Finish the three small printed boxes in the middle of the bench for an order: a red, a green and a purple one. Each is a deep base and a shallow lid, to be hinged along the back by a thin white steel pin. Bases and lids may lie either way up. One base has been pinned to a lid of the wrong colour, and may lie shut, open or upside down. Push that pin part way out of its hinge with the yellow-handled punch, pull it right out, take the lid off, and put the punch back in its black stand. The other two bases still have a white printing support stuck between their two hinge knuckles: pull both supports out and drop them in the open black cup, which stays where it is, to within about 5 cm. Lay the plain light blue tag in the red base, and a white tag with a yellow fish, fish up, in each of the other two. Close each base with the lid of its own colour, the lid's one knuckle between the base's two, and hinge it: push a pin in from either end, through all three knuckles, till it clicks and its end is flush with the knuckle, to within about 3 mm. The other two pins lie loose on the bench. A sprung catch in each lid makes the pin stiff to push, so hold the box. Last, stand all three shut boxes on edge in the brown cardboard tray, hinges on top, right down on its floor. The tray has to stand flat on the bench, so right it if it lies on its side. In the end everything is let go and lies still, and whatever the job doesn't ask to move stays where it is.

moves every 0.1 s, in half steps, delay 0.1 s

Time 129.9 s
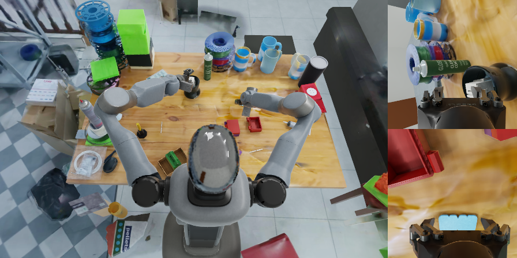C561 R580808467511587548403500522091e605682373 L496761488536557574476582448057e418675371

hold
hold
R500504500
R500504500
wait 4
R500500500
R500496500500502500500
R500496498500502500460
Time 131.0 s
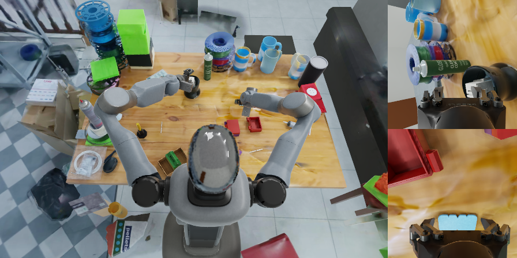C561 R580809467511587549403500522091e605683373 L496761488536557574476582448057e418675371

R500496500500502500460
R500500496500500500460
R500502496498500500460
R500502496498500500460
R500502496498500500460
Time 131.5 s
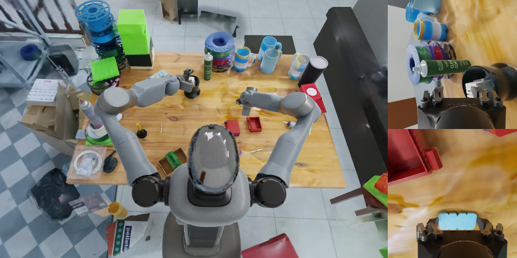C561 R580808468511586549403500523075e605682373 L496761488536557574476582448057e418675371

R500502496
R500502496
R500502496
R500502496
R500502496
R500502496
R500502496
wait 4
R500494498
R500486500
R502468496498506502490
R504450496498512506490
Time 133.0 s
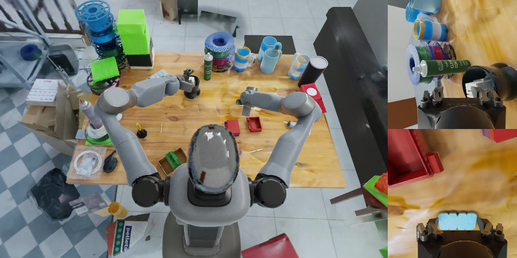C561 R581807465512587547403500524075e606681372 L496761488536557574476582448057e418675371

R505444486495522512490
R507448474489532519490
R512450459483544525490
R516448451479554529490
R518454451479556529490
